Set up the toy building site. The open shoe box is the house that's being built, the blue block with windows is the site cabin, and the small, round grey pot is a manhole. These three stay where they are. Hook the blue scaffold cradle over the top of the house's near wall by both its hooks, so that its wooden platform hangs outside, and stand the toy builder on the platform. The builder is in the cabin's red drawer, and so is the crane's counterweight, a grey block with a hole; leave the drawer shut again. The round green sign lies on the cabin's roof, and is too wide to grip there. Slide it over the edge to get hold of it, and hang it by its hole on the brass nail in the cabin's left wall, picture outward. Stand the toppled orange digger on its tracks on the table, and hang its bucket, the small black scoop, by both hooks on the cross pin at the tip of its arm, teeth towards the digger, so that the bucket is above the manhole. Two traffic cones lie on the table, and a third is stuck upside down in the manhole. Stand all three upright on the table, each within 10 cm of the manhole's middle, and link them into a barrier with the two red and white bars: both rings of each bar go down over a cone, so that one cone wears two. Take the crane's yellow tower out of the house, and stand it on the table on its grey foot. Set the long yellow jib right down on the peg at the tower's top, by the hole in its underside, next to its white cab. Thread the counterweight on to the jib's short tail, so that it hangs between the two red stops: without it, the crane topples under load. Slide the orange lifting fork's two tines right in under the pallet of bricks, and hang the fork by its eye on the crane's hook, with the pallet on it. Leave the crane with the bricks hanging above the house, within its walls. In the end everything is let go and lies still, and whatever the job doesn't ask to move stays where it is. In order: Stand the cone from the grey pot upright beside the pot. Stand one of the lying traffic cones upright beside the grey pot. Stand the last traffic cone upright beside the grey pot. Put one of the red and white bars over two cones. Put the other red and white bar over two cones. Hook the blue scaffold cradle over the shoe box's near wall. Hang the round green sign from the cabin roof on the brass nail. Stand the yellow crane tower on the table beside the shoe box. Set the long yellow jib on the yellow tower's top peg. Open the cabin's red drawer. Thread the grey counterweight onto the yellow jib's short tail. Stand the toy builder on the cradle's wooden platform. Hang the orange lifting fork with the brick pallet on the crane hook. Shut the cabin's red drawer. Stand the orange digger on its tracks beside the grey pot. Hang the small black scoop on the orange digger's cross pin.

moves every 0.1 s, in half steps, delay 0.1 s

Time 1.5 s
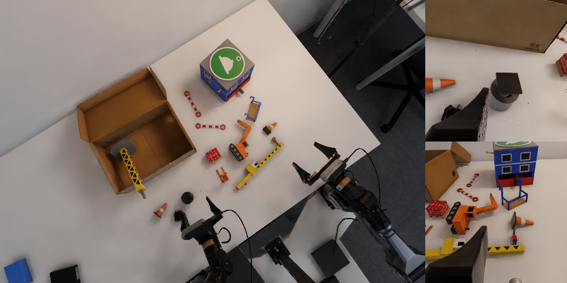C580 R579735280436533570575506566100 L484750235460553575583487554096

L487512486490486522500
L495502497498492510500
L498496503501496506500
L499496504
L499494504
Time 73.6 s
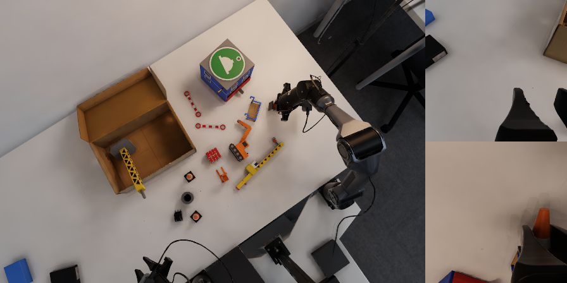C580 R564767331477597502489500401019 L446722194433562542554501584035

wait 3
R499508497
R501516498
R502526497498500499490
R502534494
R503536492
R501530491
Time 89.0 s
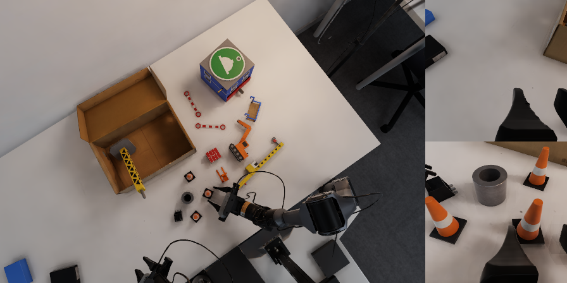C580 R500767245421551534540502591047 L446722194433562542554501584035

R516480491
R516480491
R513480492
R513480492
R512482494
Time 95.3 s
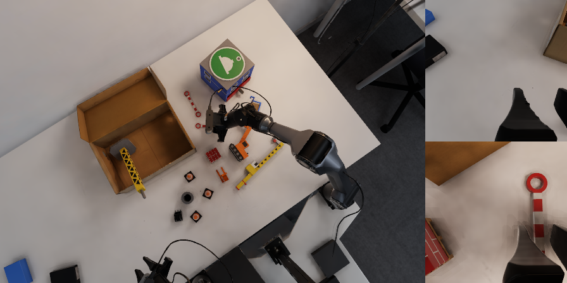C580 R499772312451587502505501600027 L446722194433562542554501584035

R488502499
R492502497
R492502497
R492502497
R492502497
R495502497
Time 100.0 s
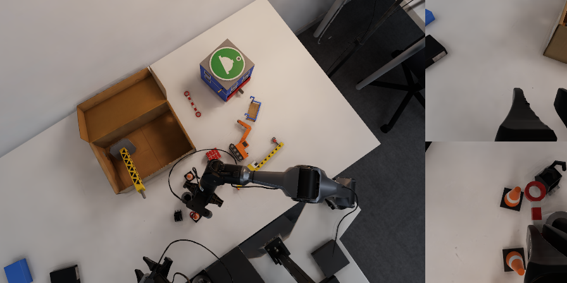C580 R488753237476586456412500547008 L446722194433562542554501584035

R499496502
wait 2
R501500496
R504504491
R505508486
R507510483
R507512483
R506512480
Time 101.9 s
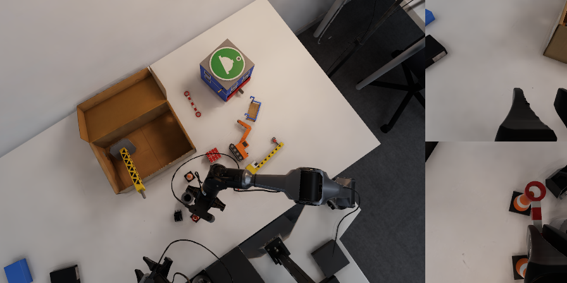C580 R490755234476586455412500547008 L446722194433562542554501584035

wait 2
R500504500
R498508499
R499510497
R499512497
R501512498
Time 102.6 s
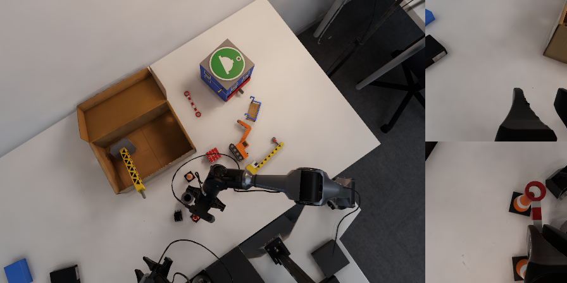C580 R490755233476586456412500547008 L446722194433562542554501584035

R500510500
R500508500
R500508500
R500508500
R500508500
R500506500
R500506500
R500504500
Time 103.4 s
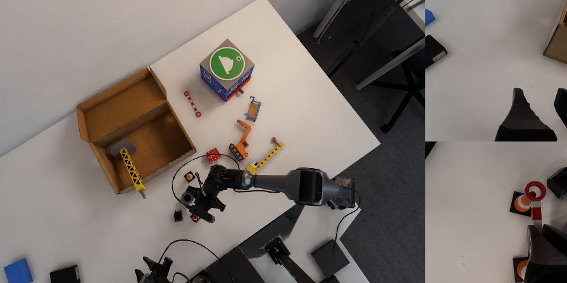C580 R490756233476586456412500547008 L446722194433562542554501584035

hold
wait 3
R500504500
R500506500
R500512500
R500518500
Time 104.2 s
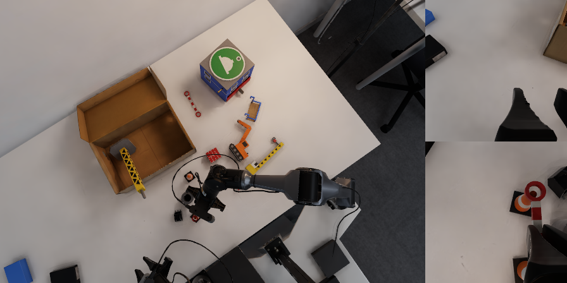C580 R490757233476586456412499547008 L446722194433562542554501584035

R503516499
R503518499
R503518499
R503514499
R503514499
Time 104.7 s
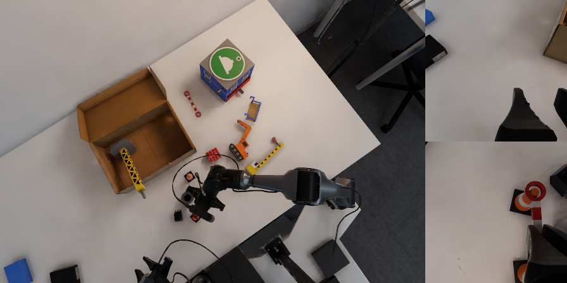C580 R490760233476586456412499547008 L446722194433562542554501584035

R503514499
R503510499
R503508499
R503506499
R503504499
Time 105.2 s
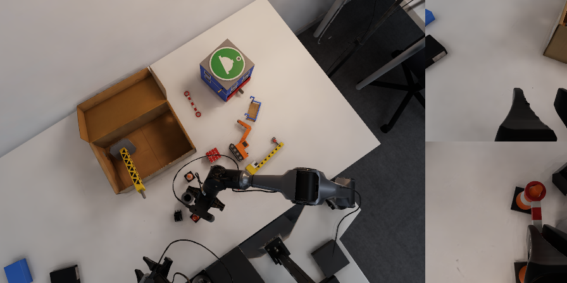C580 R490761233476586456412499547008 L446722194433562542554501584035

R503504499
R503504499
R503504499
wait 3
R500500500499500502516
R500500500499500502516
R500498500499500502512
hold
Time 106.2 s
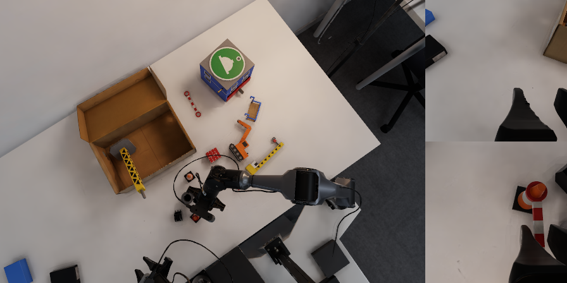C580 R490762233476586455412500547022 L446722194433562542554501584035

hold
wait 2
R506476512
R513454524
R519436533
R523430540
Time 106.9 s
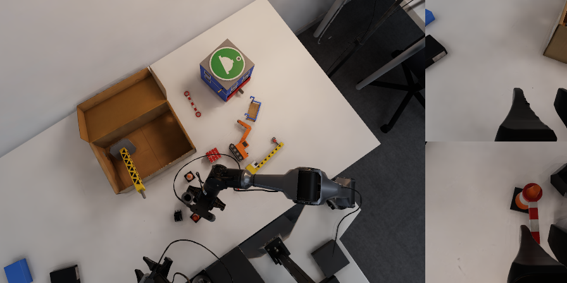C580 R490759234474585455412499547023 L446722194433562542554501584035

R518450530
R512472518
R506486509
R503490507
R503492507
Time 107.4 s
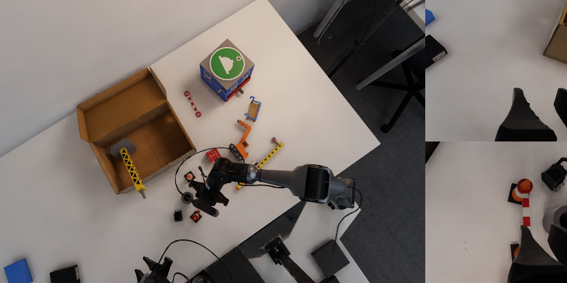C580 R493752238474585454412499547023 L446722194433562542554501584035

R503492507
R501492506
R499494504
R501496503
hold
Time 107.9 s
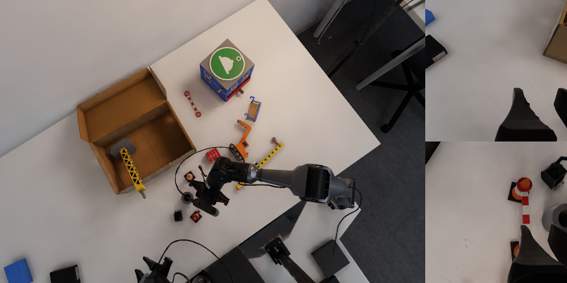C580 R493751239475586455412499547023 L446722194433562542554501584035

hold
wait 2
R497480508503506502500
R493460517505510506500
R488424545511526512509
R484396569515540517509
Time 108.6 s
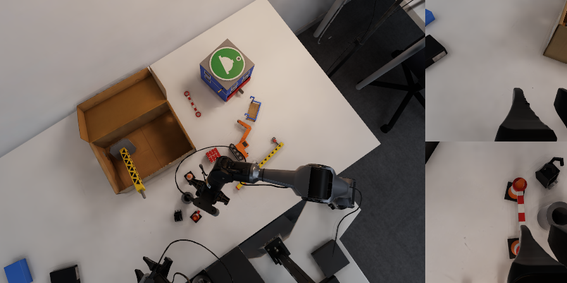C580 R493747240472586457413497550025 L446722194433562542554501584035

R487396600516562516509
R490408617515578513505
R496442629513588506506
R503470633510594502500
R507496634506594502507
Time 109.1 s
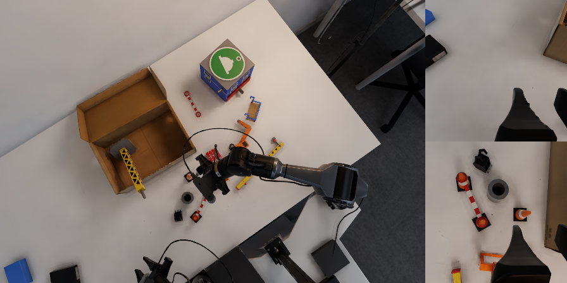C580 R492729260453587485445484582038 L446722194433562542554501584035

R510512633505596503505
R510524633504594508507
R510530633505594511505
R507538631503590517507
R504550627504586519500
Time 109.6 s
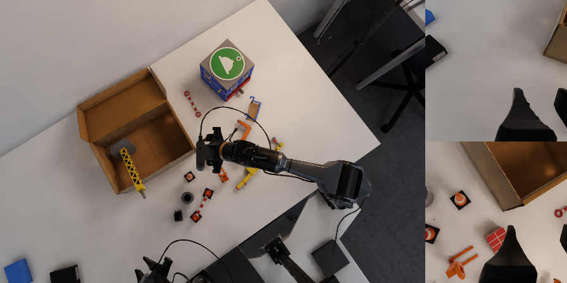C580 R495730287454586521508480598049 L446722194433562542554501584035

R499564621501580523507
R495570616501576527505
R484580611500568532508
R475588609500564534506
R461598605499554536508
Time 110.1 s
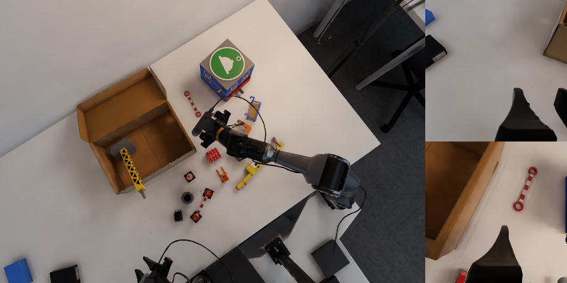C580 R495742311461578548562484577061 L446722194433562542554501584035

R451602602499546536506
R449582581498530530500
R453562560500518524500
R467534530501506513500
R478514511502500508500
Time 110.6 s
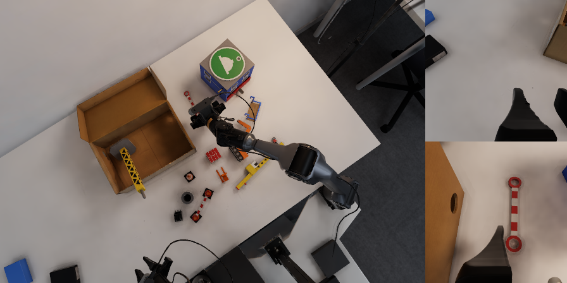C580 R489760329463571559584498555068 L446722194433562542554501584035

R484504501
R488502499
R488504499
R490506498
R491504499
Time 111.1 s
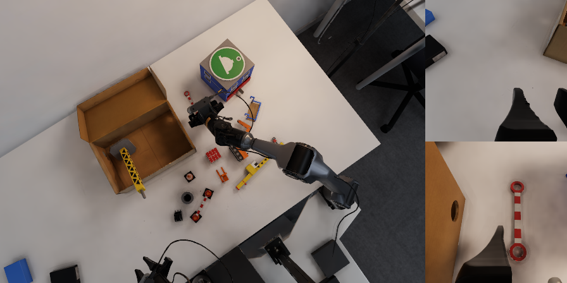C580 R487761330461570560584500554068 L446722194433562542554501584035

R496504499
hold
hold
hold
hold
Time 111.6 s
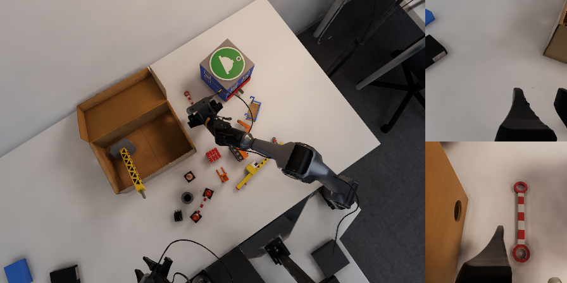C580 R486761330460570559583500555068 L446722194433562542554501584035

R494510508500500500476
R489520516500500500476
R486528524498500499482
R486532527499500497493
R487530523
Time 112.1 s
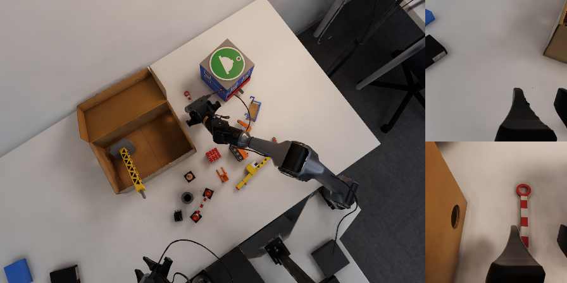C580 R484765332460570560583500556041 L446722194433562542554501584035

R489524519
R494520515
R497516515
R498516513
R498514510
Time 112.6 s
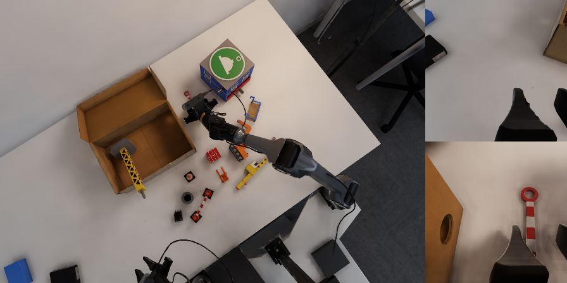C580 R481769336460570560583500556039 L446722194433562542554501584035

R499514509
R500514507
R503512507
R507508505
R508504503
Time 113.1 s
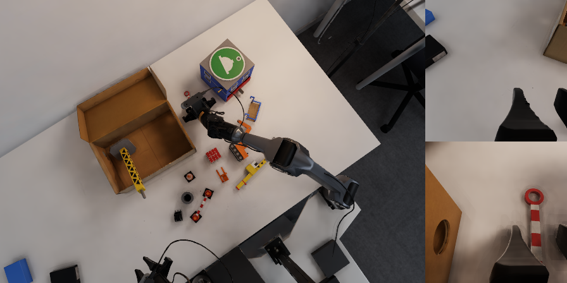C580 R480772338460570559583500556039 L446722194433562542554501584035

R506502502
R506502502
R507502500
R507502500
R504502501
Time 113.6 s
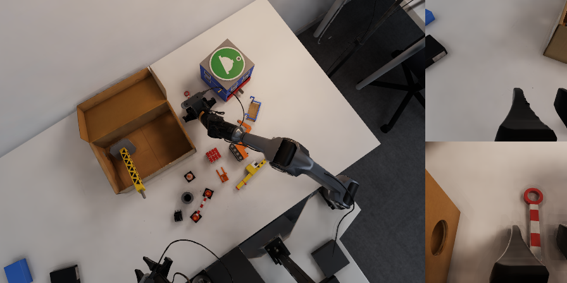C580 R480772338460570559583500556039 L446722194433562542554501584035

R504502501
hold
hold
R502502501500500500477
R502504501500500500477
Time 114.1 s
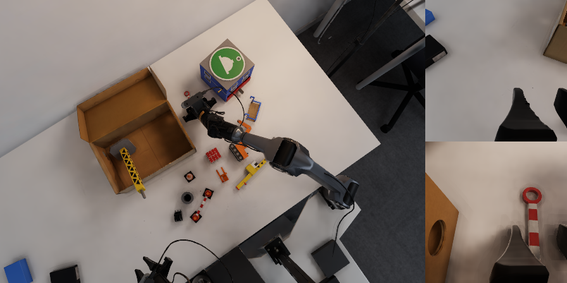C580 R480772338460570559583500556033 L446722194433562542554501584035

R503504499500500500473
R501504498500500500483
R499504497500500500493
R499502497500498500493
R499502497500498500493
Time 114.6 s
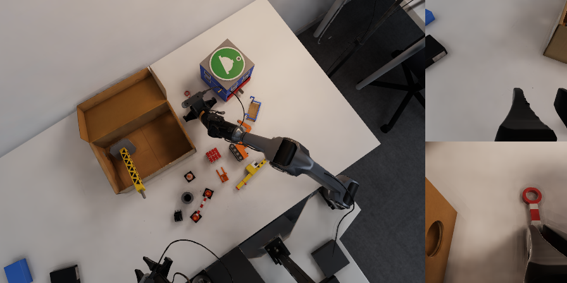C580 R481772338461570559583500555008 L446722194433562542554501584035

R499488497
R501472498502502501493
R501428498503508507493
R500386500505514513493
R501350496508518520493
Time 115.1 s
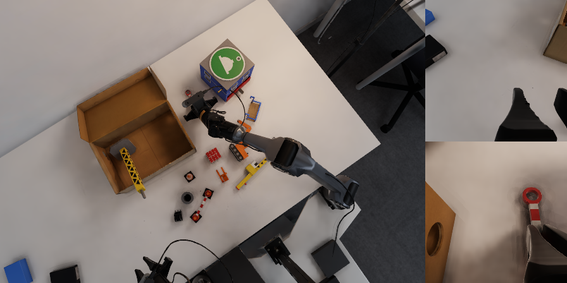C580 R482768338462570561584499554008 L446722194433562542554501584035

R500334490507522525493
R503328482509524528493
R508326478508524530493
R513328470507524532493
R517330465509522533493
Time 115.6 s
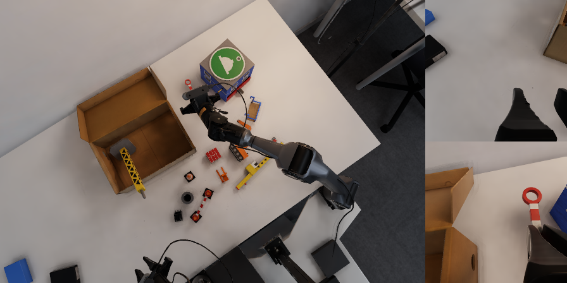C580 R483737336462561570591511540008 L446722194433562542554501584035

R521332456508520535493
R523336450507520536493
R528342439504518537493
R531348431502516536493
R533354418501514537493
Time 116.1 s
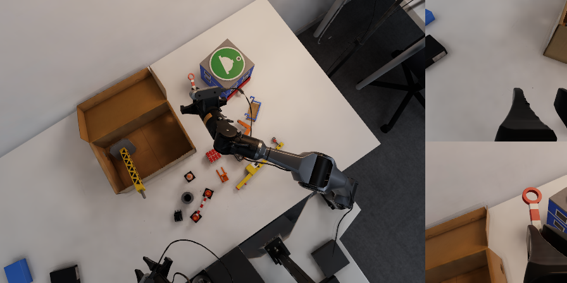C580 R487707327461549578591530527008 L446722194433562542554501584035

R534362409499510536493
R528384393498504535493
R521404378496498531493
R504452364493486517493
R490490359494478505493
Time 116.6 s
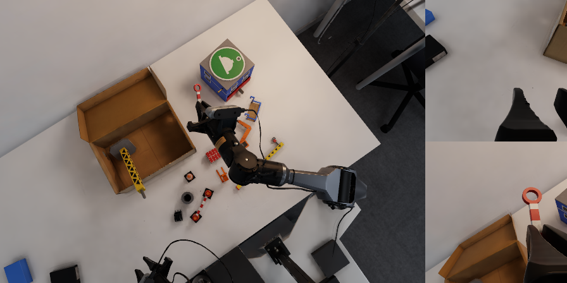C580 R492682307453540579583551523008 L446722194433562542554501584035

R479534366496472492493
R470564375497468483493
R468588388500466476493
R467602397502464472493
R471612405502462470493
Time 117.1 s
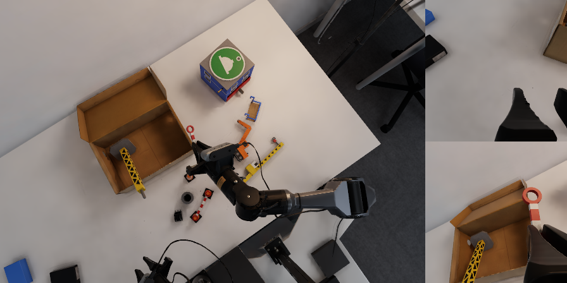C580 R488693281443548567582544537008 L446722194433562542554501584035

R472622410502462465493
R480634416502462462493
R489642422503464461493
R500648430503464461493
R507648434501466460493
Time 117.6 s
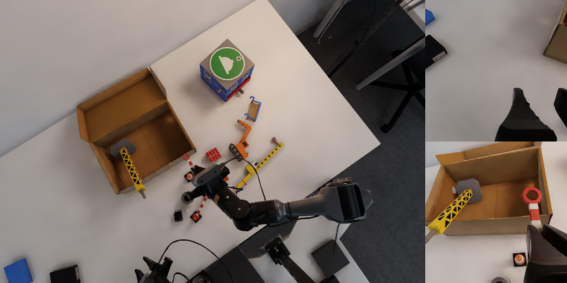C580 R486719265443562555579523557008 L446722194433562542554501584035

R517646441501466460493
R525642447500468461493
R524614458500474468493
R518588466499480477493
R509548477499486487493
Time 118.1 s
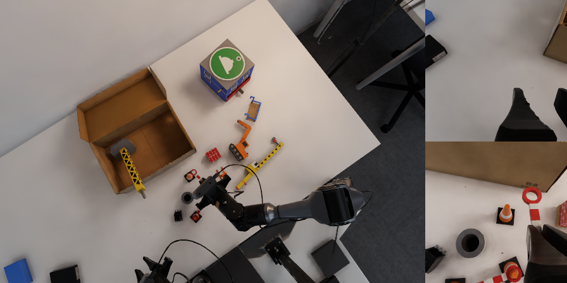C580 R492747257452575545570502571008 L446722194433562542554501584035

R500522483499492494493
R496508488
R496504488
R495504489
R495504489
R495502489
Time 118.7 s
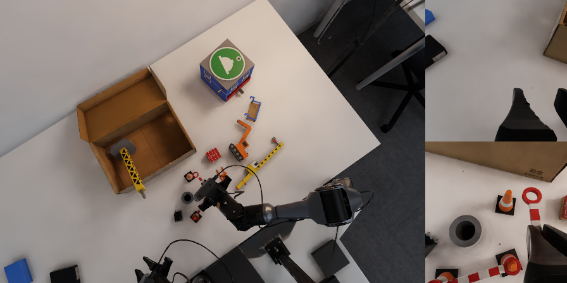C580 R493751255454577543567499574008 L446722194433562542554501584035

R496500492
R495498497
R496496499
R497496501
hold
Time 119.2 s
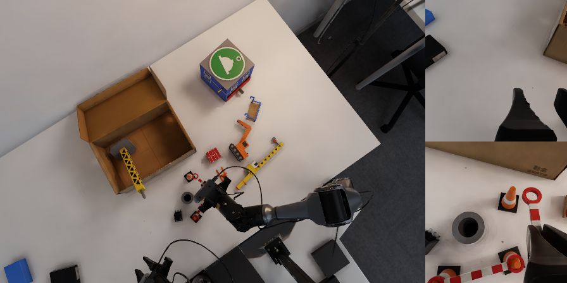C580 R493751254454578543567499575008 L446722194433562542554501584035

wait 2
R494500501
R492502502501500503493
R487506501504500505493
R484510501505500506493
R481512504506502509493
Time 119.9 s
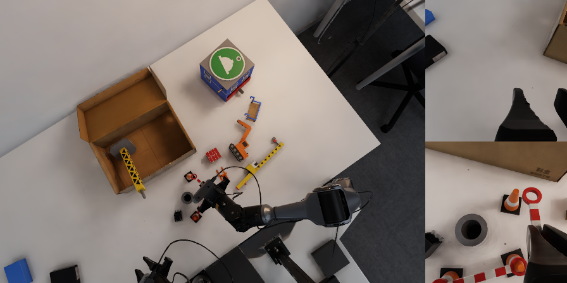C580 R491752254452577543566499575008 L446722194433562542554501584035

R480510501506500509493
R483504500505500506493
R486502500505500506493
R484502501505500506493
R486504503505502506493
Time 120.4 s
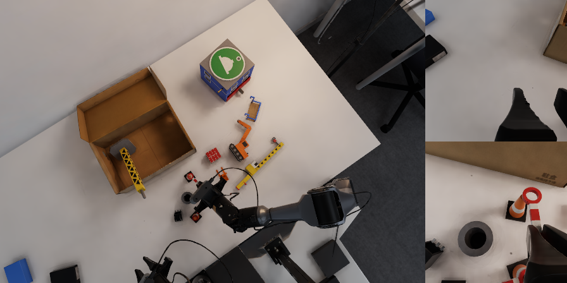C580 R488754254449573545566500575008 L446722194433562542554501584035

R487504501505502506493
R487504501505500506493
R490502500504500505493
R493500500
hold
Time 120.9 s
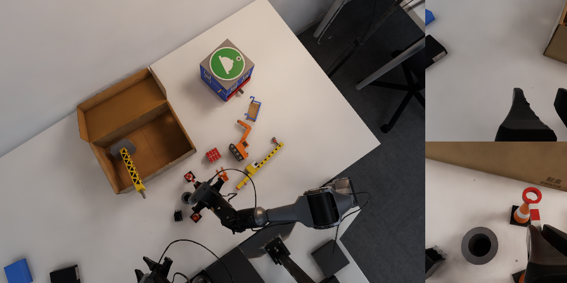C580 R486755254447571547567500575008 L446722194433562542554501584035

hold
hold
hold
R502502501
R502504501
R503508502
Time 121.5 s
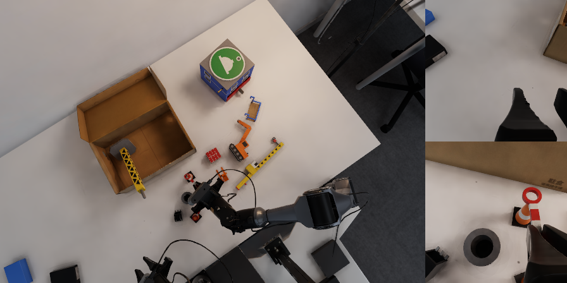C580 R485755254446570547567501575008 L446722194433562542554501584035

R506512502502500497493
R506512502
R506510502
R506508502
R506506502
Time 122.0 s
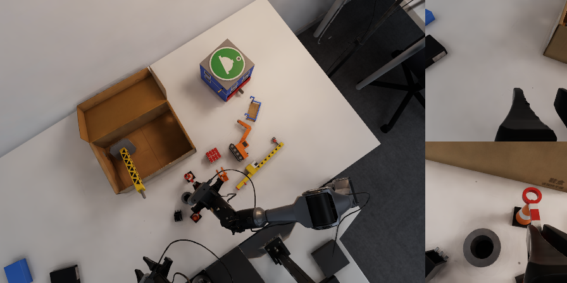C580 R485756254446570548567500575008 L446722194433562542554501584035

R506506502
R505506503
R505504503
R503502502
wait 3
R501504503
R501508503
R499514502
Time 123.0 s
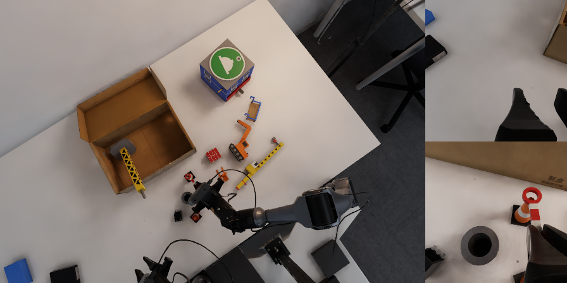C580 R486757254447570548566499575008 L446722194433562542554501584035

R500518500
R498516499
R498514499
R497514498
R497510498
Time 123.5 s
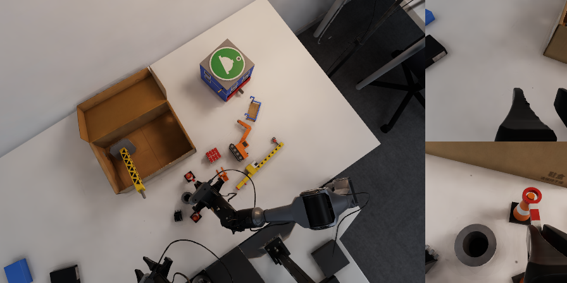C580 R486759255448570549567498574008 L446722194433562542554501584035

R498506496
R498502496
R498502496
R497502498
R498502496
R498502496
hold
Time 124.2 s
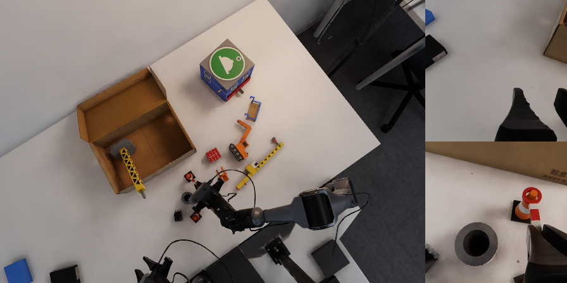C580 R486760255447570548567499575008 L446722194433562542554501584035

hold
hold
hold
R500500500500500500516
R500500500500500500516
R500500500500500500511
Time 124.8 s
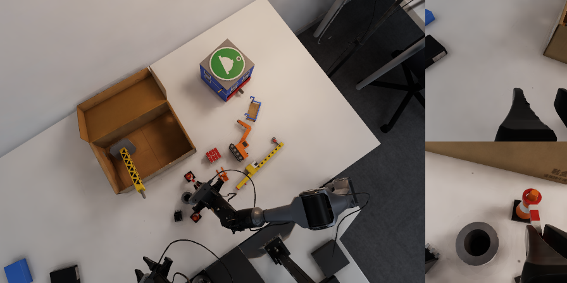C580 R486760254447570548566499575016 L446722194433562542554501584035

hold
hold
hold
R512482489
R526464477
R539450469
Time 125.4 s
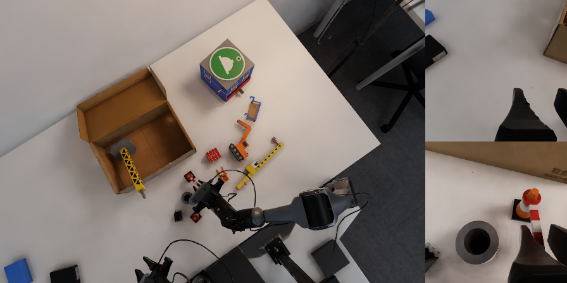C580 R487760254447570548566499575022 L446722194433562542554501584035

R544438465
R534454480
R520474492
R512488501
R508492506
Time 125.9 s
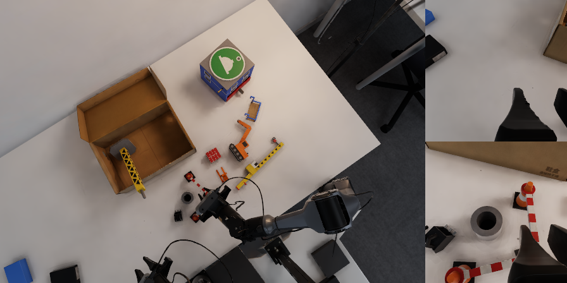C580 R491753248446570547565500576022 L446722194433562542554501584035

R508492506
R507492507
R505494506
R503494502
hold
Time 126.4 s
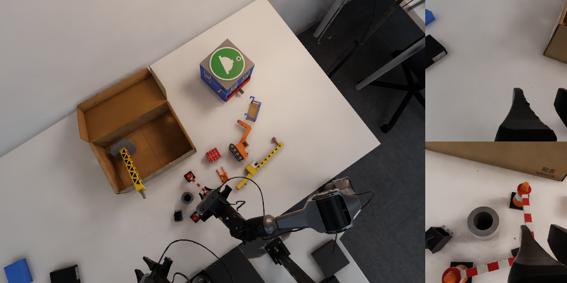C580 R492752248447570548566499575022 L446722194433562542554501584035

hold
hold
hold
R504482512498498503509
R506464523498496506509
R514436554498492510512
